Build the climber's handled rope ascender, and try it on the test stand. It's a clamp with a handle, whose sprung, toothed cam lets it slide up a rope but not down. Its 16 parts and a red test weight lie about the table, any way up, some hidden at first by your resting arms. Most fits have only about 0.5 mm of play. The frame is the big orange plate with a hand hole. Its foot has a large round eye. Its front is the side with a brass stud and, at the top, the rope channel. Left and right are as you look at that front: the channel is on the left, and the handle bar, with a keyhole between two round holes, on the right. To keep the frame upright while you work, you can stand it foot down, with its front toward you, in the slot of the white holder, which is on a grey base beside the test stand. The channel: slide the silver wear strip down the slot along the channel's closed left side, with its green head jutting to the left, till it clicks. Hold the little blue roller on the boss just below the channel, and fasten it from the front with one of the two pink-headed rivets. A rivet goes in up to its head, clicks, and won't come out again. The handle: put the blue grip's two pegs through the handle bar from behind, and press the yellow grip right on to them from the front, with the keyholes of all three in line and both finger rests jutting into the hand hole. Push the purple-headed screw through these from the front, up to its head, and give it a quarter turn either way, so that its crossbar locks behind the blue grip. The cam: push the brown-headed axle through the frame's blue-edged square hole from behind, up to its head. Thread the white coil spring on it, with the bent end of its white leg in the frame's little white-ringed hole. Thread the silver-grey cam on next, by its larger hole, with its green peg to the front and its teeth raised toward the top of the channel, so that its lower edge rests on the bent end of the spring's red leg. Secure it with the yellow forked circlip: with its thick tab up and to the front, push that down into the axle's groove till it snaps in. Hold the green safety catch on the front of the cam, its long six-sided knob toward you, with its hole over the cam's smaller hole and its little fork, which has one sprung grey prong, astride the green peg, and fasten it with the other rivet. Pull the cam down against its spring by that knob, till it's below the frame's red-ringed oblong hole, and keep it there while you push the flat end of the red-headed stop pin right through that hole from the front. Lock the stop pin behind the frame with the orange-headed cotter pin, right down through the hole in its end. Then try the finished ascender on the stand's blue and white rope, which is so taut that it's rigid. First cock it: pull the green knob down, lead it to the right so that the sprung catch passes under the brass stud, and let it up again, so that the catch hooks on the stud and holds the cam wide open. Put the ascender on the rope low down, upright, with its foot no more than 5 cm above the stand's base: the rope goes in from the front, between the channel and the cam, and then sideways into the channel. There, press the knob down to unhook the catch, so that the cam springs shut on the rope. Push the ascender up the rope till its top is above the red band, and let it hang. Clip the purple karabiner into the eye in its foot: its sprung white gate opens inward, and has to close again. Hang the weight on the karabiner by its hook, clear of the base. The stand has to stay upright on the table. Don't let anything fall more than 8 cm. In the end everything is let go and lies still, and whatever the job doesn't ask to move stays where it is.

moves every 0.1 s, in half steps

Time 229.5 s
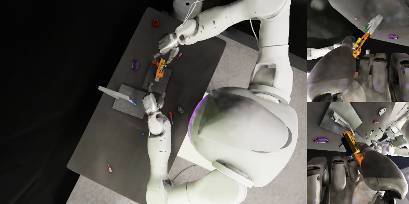C584 R515729336480586453594503466030e608642357 L508733296531561573413486548058e511695170

R500508500
R500506498
R500506498
R500508500
R500504500
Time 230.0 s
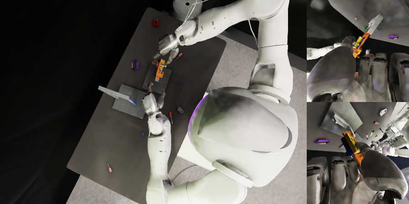C584 R515731336480586453594503466030e607642357 L508733296531561573413486548058e511695170

hold
Re506508503
Re506508503
hold
hold
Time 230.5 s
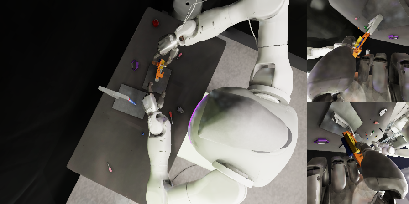C584 R515731336480586453594504466030e608643358 L508733296531561573413486548058e511695170

hold
R500504500
R500506500
R500506500
R500506500
R500506500
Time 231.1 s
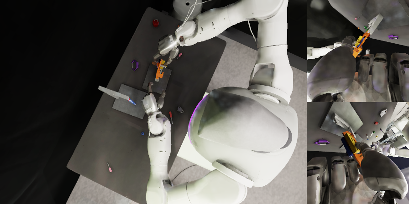C584 R515733336480586453594503466030e607644358 L508733296531561573413486548058e511695170

R500506500
R500506500
R500504498
R500504498
R500506500
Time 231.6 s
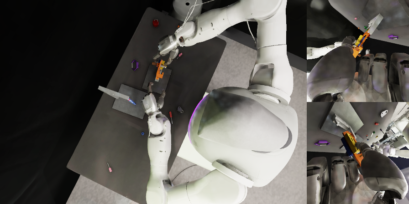C584 R515734336480586453594503466030e607644358 L508733296531561573413486548058e511695170

R500508500
R500504498
hold
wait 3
R500504500
R500506500
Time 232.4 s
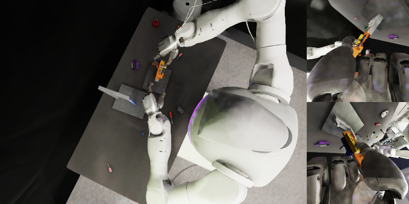C584 R515735336480586453594504466030e606645358 L508733296531561573413486548058e511695170

R498506498
R498508498
R500508500
R500506500498500502490
R500506500
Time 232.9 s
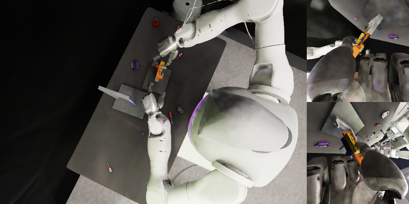C584 R515737336479586452594504466030e605646358 L508733296531561573413486548058e511695170

R500508500
R498506498
R498502498
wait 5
R502500502
hold
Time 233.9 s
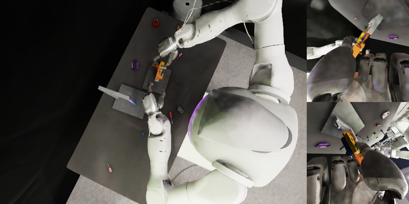C584 R515738336479585452594504466030e604647358 L508733296531561573413486548058e511695170

R500502500
R500506502
R502506502
R502506500
R500506502
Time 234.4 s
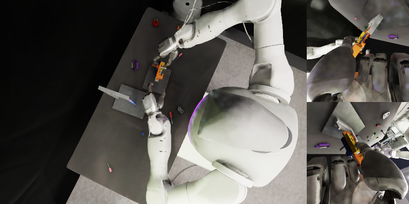C584 R515739336479585452594504466030e604647358 L508733296531561573413486548058e511695170

R500504502
R502506500
R502508500
R500506502
R500504502
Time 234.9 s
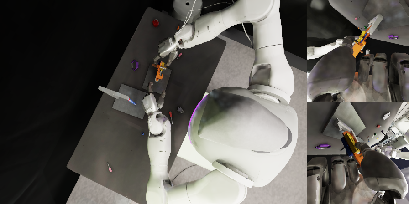C584 R515741336479585452594504466030e603648358 L508733296531561573413486548058e511695170

R502506500e506510503
R502506500e508510503
R502504502
hold
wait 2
R500504502
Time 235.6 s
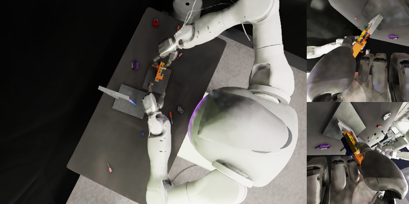C584 R515742336479585452594504466030e604649358 L508733296531561573413486548058e511695170

R500506500
R500506498
R500506500
R500506500
R500506500
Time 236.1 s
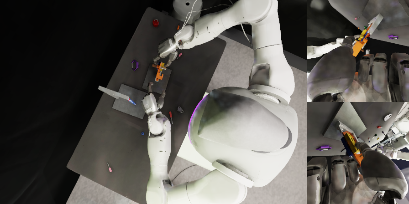C584 R515743336479585452594504466030e603650358 L508733296531561573413486548058e511695170

R500506500
R500506500
R500500500
R500500500
hold
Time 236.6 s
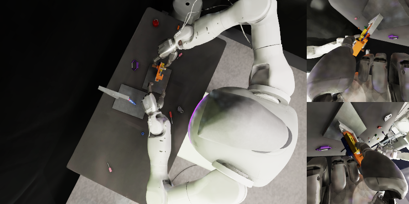C584 R515744336479585452594504466030e603650358 L508733296531561573413486548058e511695170

hold
hold
hold
R500502500498500502490
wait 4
R500502500
R500504500
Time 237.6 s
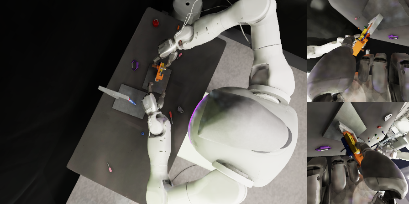C584 R515744336479585451594504466030e603651358 L508733296531561573413486548058e511695170

R500504500
R500500500
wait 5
R500500498
R498500498
R498500498
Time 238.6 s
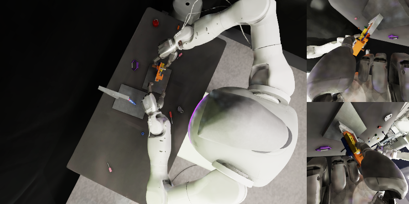C584 R515745336479585451594504466030e602651358 L508733296531561573413486548058e511695170

hold
hold
hold
hold
R500502498502500500490
R500504498
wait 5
R500500500
R502500502
R502502502
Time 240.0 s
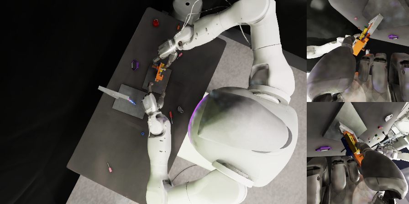C584 R515745336478585452594505466030e602651358 L508733296531561573413486548058e511695170

R500504500
R500504500
R502506502
R502506502
R502506500
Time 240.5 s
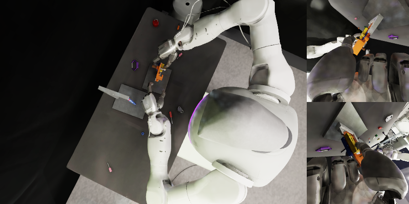C584 R515746336478585452594505466030e602652358 L508733296531561573413486548058e511695170

R500506500
R500506500
R502504500
R502504502
R502504502
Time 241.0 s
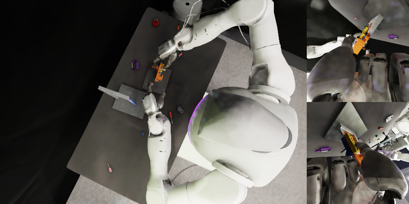C584 R515747336478585452594505466030e601652358 L508733296531561573413486548058e511695170

Re508508503
R500500500
hold
hold
hold
R500502500500500500519
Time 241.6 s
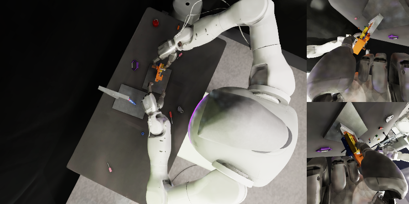C584 R515747336478585452594505466030e602653358 L508733296531561573413486548058e511695170

R500502500500500500519
R500500500500500500517
hold
hold
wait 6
L499504492e503500494
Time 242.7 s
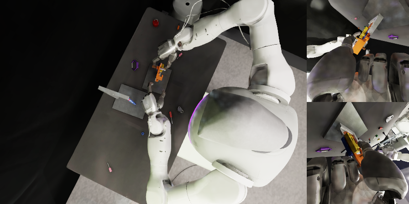C584 R515747336478585452594505466045e602653358 L508733296531561573413486548058e511695168

L496516467498498500500e507494475
L493528434496498501500e517488450
L492540404494498501500e526478429
L496546380490498501500e533466416
L504546363488500500500e542452409
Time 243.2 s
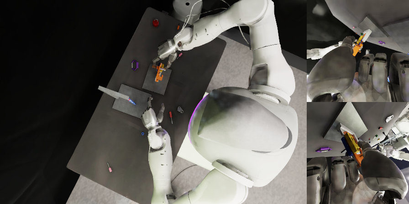C584 R515747336478585452594505466045e602653358 L507741277530564571413488547058e516691155

L512540350486500500500e549438408
L520532345484500500500e552424414
L532524347484504500500e552412426
L539512356484506502500e550408440
L541502370484506502500e546406456
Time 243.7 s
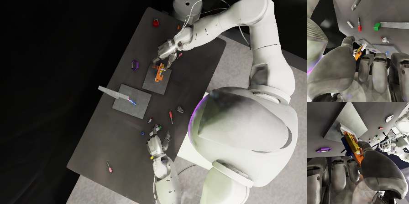C584 R515747336478585452594505466045e602653358 L516748234532574559415495552058e530668134

L539496388484506500500e538412469
L534492412486506498500e531424482
L528490437490504499500e521442491
L517494464e513466496
L506498487e504488499
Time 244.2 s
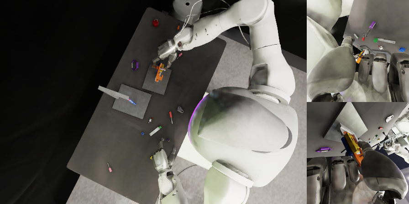C584 R515747336478585452594505466045e602653358 L523746217534579551417500555058e537653129

hold
hold
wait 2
L500506500500502500491
L500510498500502500491
L502512500
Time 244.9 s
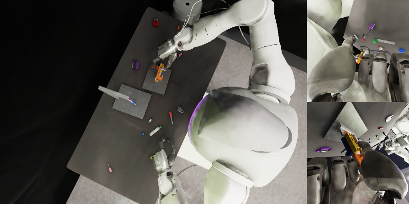C584 R515747336478585452594505466045e602653358 L523747217535579551417500556051e537654129

L502512500
L500510500
L500510500
L500508500
L500508498
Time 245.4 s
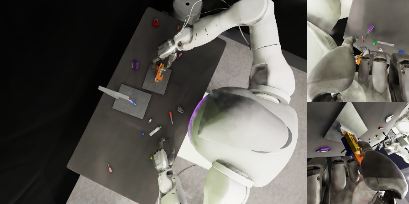C584 R515747336478585452594505466045e602653358 L523750217535579551417500556051e536656130

L500508498
L500508500
L500508500
L500508500
L500508500
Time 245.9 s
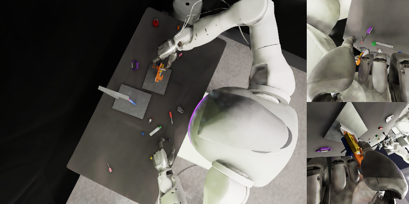C584 R515747336478585452594505466045e602653358 L523752217535579551417500556051e535658130

L500508500
L500508500
L500508498
L500506498
hold
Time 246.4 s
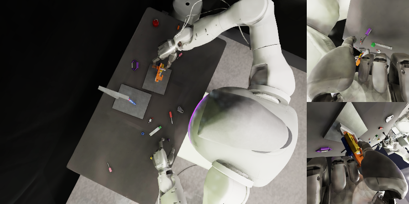C584 R515747336478585452594505466045e602653358 L523754216535579551417500556051e535659130

hold
hold
hold
L502502502498500500476
L502506502498502500476
L502506502500502500494
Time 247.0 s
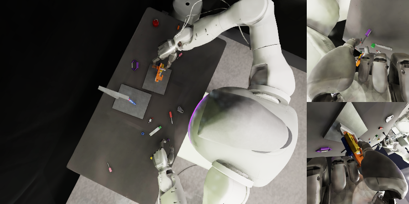C584 R515747336478585452594505466045e602653358 L524755217535579550417501556025e534660130

L502506502
L502506502
L502506502
L502506502
L502508502
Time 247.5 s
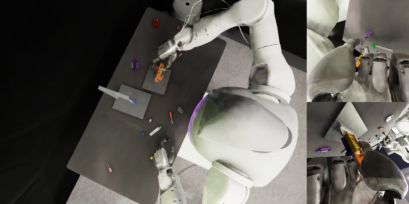C584 R515747336478585452594505466045e602653358 L524756217535579550418501557025e534661131

L502508502
L502506502
L502506502500502498500
L500506502
L500506502
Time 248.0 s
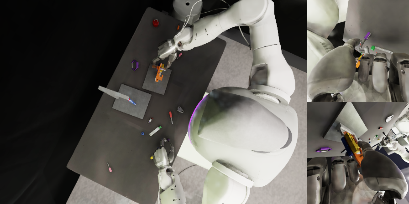C584 R515747336478585452594505466045e602653358 L524758218536579550418501557025e533663131

L500504502
L502504502
L502506502
L502508502
L502508502
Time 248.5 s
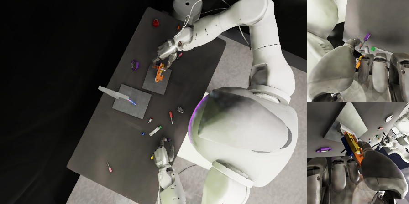C584 R515747336478585452594505466045e602653358 L525759218536578550418501558025e533665131

L502506502
L502506502
L502506502498502500500
L502506502
L500506502
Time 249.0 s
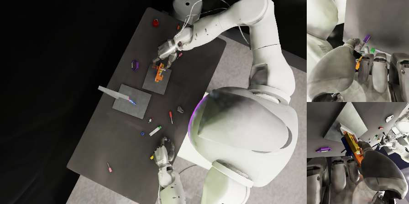C584 R515747336478585452594505466045e602653358 L525761219537579549419502558025e533666132

L500508502
L500508502
L502504502
L502504502
L502506502
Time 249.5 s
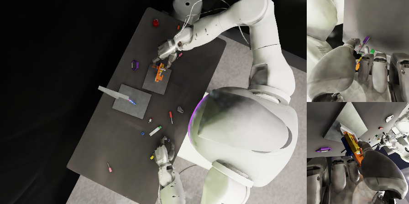C584 R515747336478585452594505466045e602653358 L526763219537579549419502558025e532668132

L502506502
L502506502
L500506502
L500506502
L502506502
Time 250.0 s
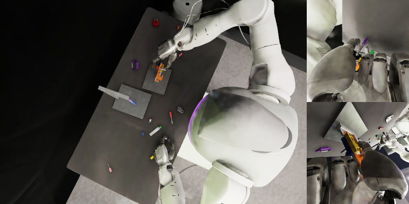C584 R515747336478585452594505466045e602653358 L526764220537579549419502558025e532670133

L502506502
L502506502
L502508502
L502508502
L502506502
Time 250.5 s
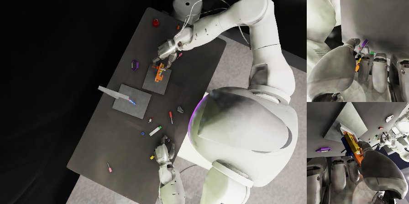C584 R515747336478585452594505466045e602653358 L526766221537579549419502558025e531671133

L502504500
hold
hold
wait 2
L500502500500500500473
L500502500500500500473
